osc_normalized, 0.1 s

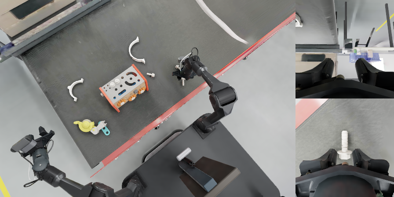R 302 -376 38, -2 2 -100, 63 78 0, 29. L 528 460 210, 87 1 -49, -1 100 0, 38. Camera 165 47 1021, 18 -15 -97, -64 -77 1

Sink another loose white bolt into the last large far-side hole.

[0.067, 0.052, 0.073, 0.025, -0.071, 0.072, 1.00, 0.000, 0.000, 0.000, 0.000, 0.000, 0.000, 0.08]
